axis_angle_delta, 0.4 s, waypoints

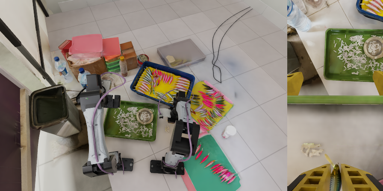R 285 -166 61, 0 16 -99, 100 -3 0, 14. L 267 199 308, 45 2 -89, 1 -100 -1, 94. Camera -84 -6 994, 50 2 -87, 6 -100 1

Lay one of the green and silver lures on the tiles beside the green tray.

right position: -0.5 0.2 -2.8; rotation: 0.68 0.31 0.67 1.9; gripper: 0.9
